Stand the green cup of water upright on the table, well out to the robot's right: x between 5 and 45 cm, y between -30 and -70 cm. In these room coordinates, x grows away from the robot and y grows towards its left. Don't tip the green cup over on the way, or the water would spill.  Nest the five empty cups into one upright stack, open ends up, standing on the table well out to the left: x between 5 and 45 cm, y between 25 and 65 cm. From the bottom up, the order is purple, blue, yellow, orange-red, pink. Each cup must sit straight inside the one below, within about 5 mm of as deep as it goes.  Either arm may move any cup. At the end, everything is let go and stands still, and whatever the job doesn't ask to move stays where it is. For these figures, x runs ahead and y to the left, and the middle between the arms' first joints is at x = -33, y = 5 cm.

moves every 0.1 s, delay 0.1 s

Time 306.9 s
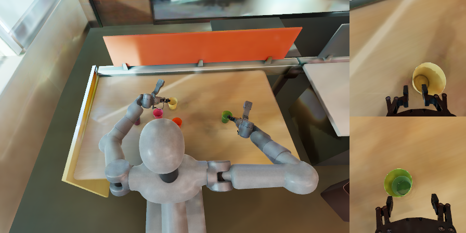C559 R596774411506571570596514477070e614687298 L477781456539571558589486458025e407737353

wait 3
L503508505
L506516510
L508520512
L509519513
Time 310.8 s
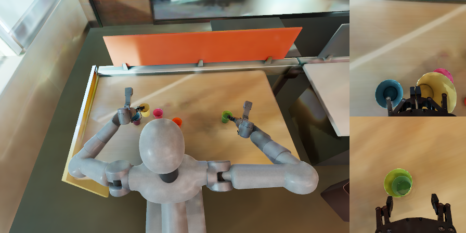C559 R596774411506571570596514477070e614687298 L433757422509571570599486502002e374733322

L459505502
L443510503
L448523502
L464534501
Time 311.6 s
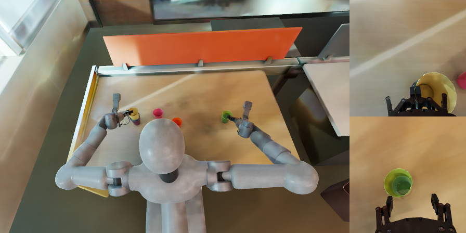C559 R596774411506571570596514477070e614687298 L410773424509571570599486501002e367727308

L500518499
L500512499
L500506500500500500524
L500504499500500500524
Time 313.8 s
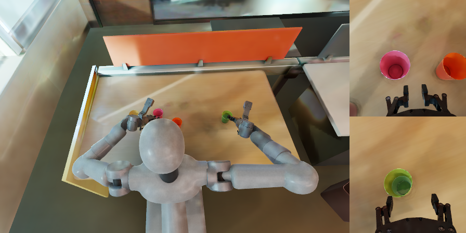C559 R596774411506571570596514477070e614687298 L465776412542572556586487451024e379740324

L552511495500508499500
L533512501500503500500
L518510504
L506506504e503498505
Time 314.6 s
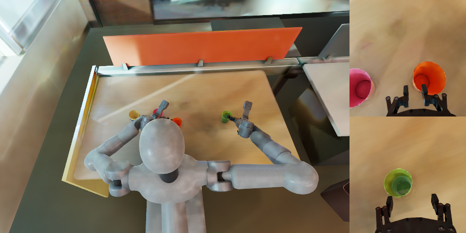C559 R596774411506571570596514477070e614687298 L484781411548571551581486444024e389745334

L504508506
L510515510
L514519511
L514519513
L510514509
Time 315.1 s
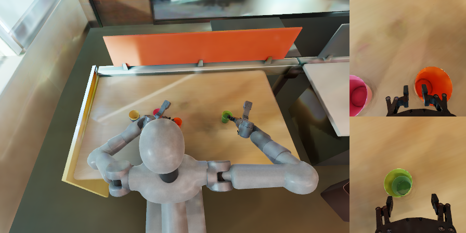C559 R596774411506571570596514477070e614687298 L488787416547571552582486444024e392747336

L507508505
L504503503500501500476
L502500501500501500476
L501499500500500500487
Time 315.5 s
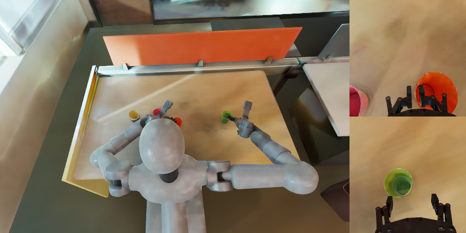C559 R596774411506571570596514477070e614687298 L490790418548571551581486443008e395748337

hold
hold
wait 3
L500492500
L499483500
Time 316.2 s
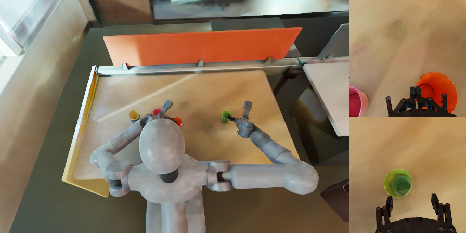C559 R596774411506571570596514477070e614687298 L490790418548572551581486443002e395747338

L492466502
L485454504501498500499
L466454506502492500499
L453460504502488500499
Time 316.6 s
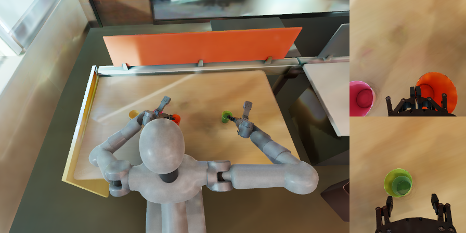C559 R596774411506571570596514477070e614687298 L486776418546572552583485446002e392744338

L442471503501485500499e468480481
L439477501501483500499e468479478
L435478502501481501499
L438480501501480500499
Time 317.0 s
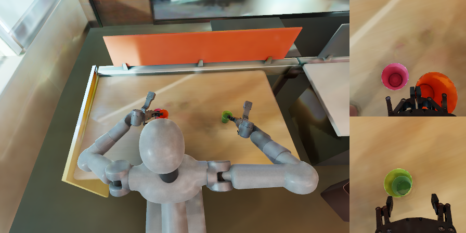C559 R596774411506571570596514477070e614687298 L462764418534571561593485466002e381737330

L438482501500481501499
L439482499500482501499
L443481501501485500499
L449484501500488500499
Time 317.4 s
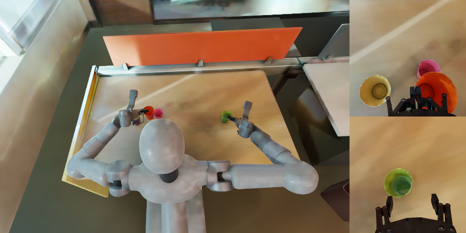C559 R596774411506571570596514477070e614687298 L438757418517571568599485491002e372731321

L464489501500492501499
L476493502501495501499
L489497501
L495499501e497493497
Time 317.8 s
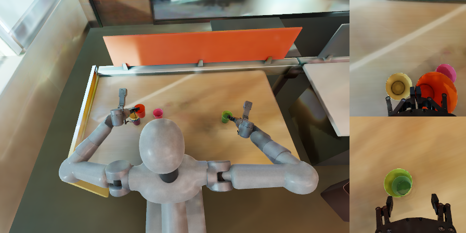C559 R596774411506571570596514477070e614687298 L426753418510571570599486500002e368726315

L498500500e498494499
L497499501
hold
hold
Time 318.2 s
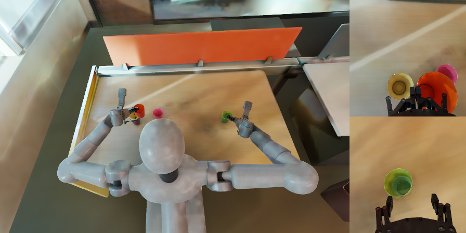C559 R596774411506571570596514477070e614687298 L425753418509571570599486501002e368724314

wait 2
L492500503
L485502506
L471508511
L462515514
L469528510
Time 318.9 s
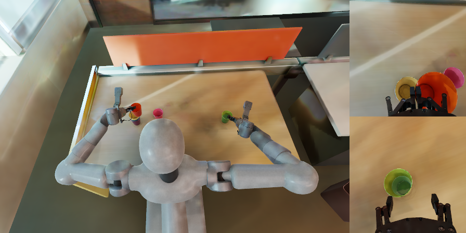C559 R596774411506571570596514477070e614687298 L417754421510570570599486500002e367723312

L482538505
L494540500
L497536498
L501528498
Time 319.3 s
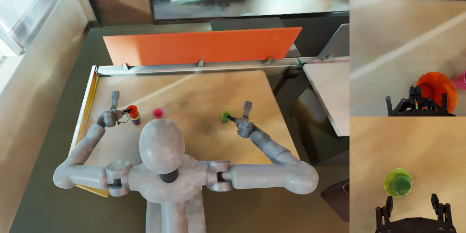C559 R596774411506571570596514477070e614687298 L410765424509570570599486501002e366723308

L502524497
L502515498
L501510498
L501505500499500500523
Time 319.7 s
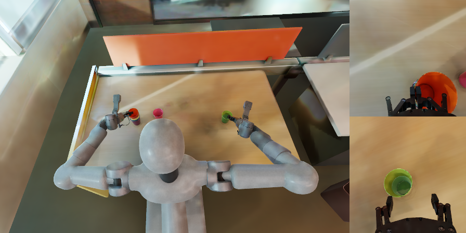C559 R596774411506571570596514477070e614687298 L410774423509571570599486502002e366725308

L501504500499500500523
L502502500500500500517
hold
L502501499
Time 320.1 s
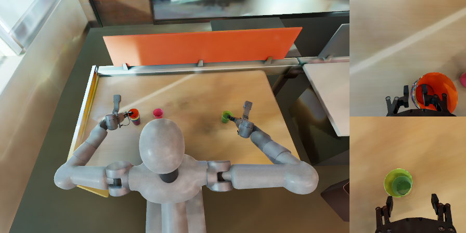C559 R596774411506571570596514477070e614687298 L409775424508571570599486502024e367726308

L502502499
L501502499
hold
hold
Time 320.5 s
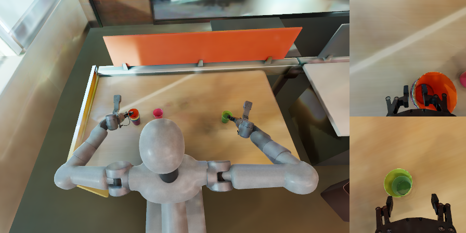C559 R596774411506571570596514477070e614687298 L410775424509571570599486502024e367726308

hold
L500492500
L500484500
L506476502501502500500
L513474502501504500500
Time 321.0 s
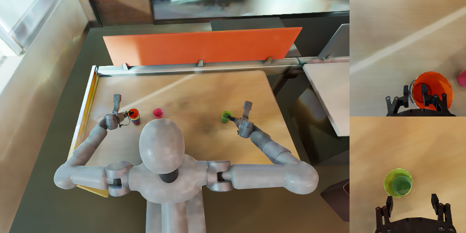C559 R596774411506571570596514477070e614687298 L411772423509572569599486501024e367726309

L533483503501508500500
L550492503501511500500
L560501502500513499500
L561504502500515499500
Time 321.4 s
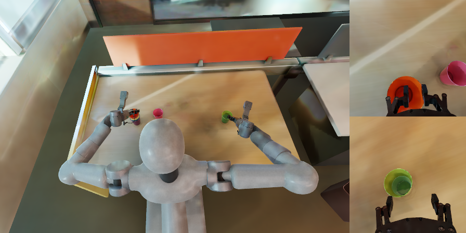C559 R596774411506571570596514477070e614687298 L426768424518572568598486489024e369729315

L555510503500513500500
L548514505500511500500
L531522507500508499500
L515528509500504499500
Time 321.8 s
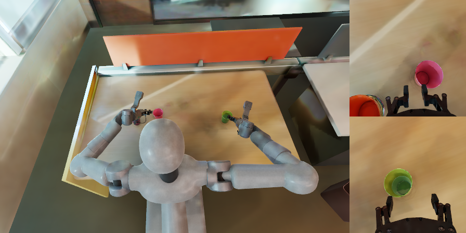C559 R596774411506571570596514477070e614687298 L447773426530571564595486471024e376735324

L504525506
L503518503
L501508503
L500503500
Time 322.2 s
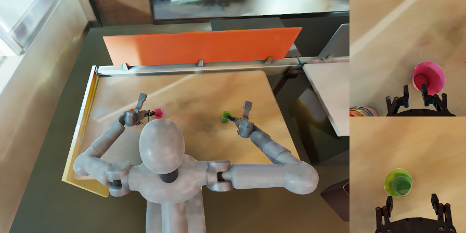C559 R596774411506571570596514477070e614687298 L449781428531571563594486469024e378738326

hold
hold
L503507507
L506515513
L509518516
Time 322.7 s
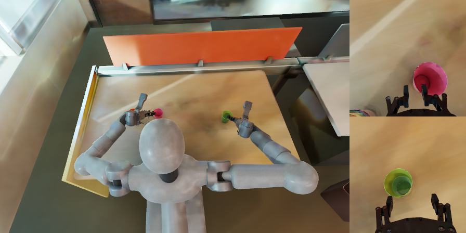C559 R596774411506571570596514477070e614687298 L450783430531571563594486469024e380739327

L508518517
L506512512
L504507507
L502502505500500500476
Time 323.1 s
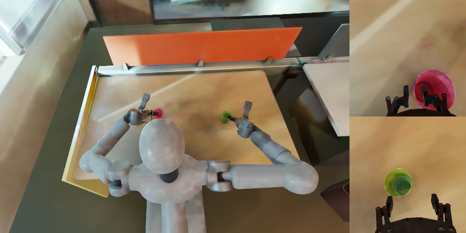C559 R596774411506571570596514477070e614687298 L453790435531571563594486469024e384742331

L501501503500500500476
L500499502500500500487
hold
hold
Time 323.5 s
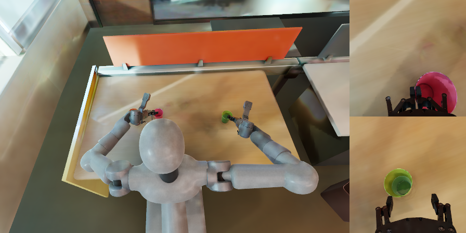C559 R596774411506571570596514477070e614687298 L453790436531571563594486469002e385742332

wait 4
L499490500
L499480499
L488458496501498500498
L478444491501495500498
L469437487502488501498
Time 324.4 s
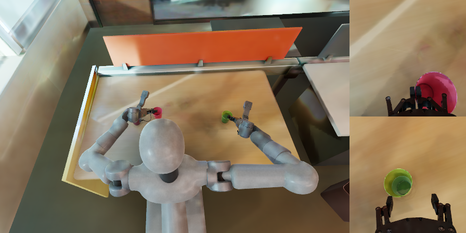C559 R596774411506571570596514477070e614687298 L451779433531572562595484471002e382739331

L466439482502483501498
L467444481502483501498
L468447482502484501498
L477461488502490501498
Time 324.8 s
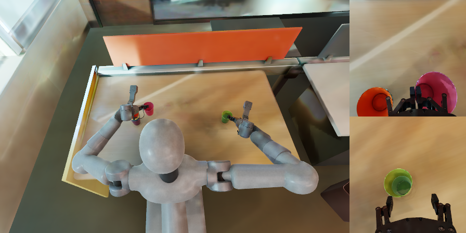C559 R596774411506571570596514477070e614687298 L439759427517572567599485491002e377733327

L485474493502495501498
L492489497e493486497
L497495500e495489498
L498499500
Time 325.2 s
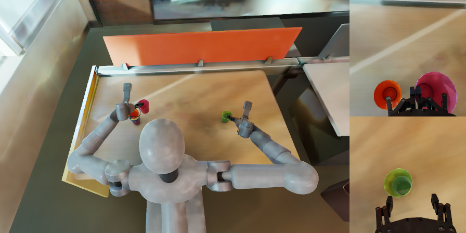C559 R596774411506571570596514477070e614687298 L433748423509571569599486501002e373728326

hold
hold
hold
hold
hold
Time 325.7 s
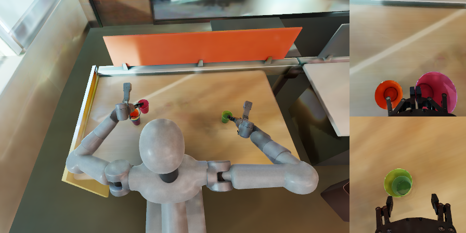C559 R596774411506571570596514477070e614687298 L433747423509571569599486501003e373726325

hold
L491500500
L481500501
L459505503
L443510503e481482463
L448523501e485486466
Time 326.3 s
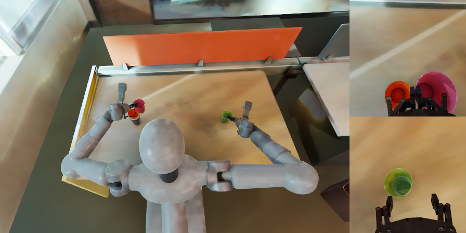C559 R596774411506571570596514477070e614687298 L423748424511571570599485499002e369724319

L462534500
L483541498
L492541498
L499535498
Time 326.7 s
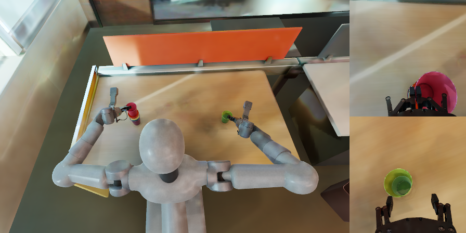C559 R596774411506571570596514477070e614687298 L410760424509570570599486501003e366721309

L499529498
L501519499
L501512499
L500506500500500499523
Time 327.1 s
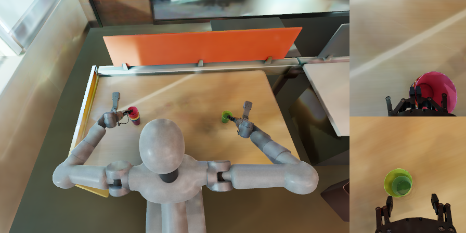C559 R596774411506571570596514477070e614687298 L410769424509571570599486501003e366723308

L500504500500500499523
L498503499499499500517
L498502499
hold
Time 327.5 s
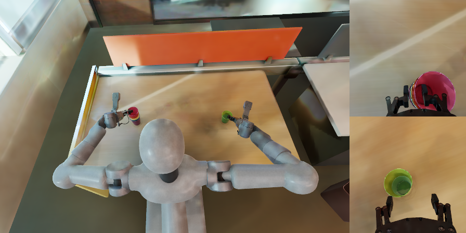C559 R596774411506571570596514477070e614687298 L410770424510571570599485501024e366723308

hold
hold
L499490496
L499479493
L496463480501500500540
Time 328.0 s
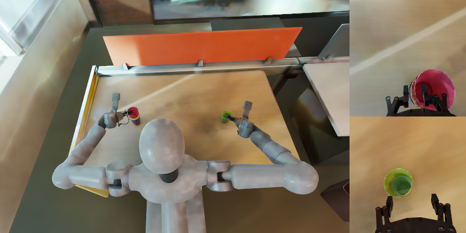C559 R596774411506571570596514477070e614687298 L410768422510572569599485502024e365721307

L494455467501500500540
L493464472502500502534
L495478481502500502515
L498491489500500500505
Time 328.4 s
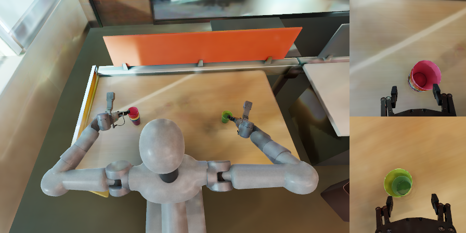C559 R596774411506571570596514477070e614687298 L408754412509571570599485502067e363711298

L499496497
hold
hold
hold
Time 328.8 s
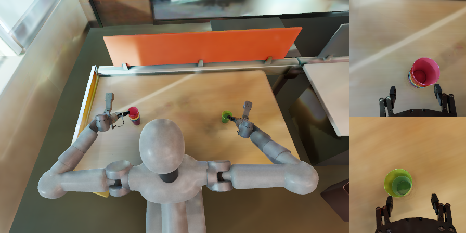C559 R596774411506571570596514477070e614687298 L408753410509571569599485502070e362709296

hold
hold
hold
hold
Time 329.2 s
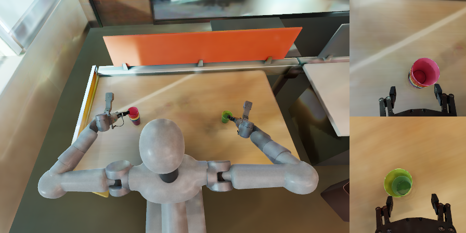C559 R596774411506571570596514477070e614687298 L408753410509571569599485502070e362709296

hold
hold
hold
hold
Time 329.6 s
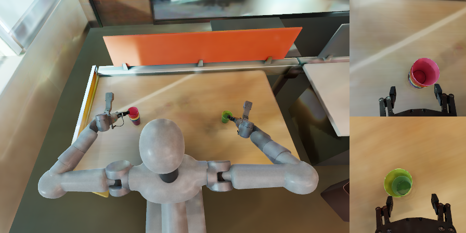C559 R596774411506571570596514477070e614687298 L408753410509571570599485502070e362709296

hold
hold
hold
hold
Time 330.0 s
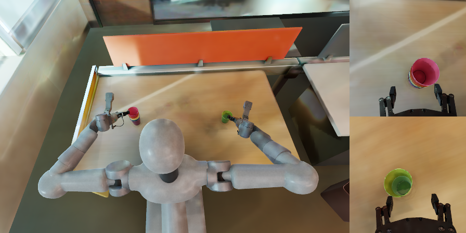C559 R596774411506571570596514477070e614687298 L408753410509571570599485502070e362709296

done
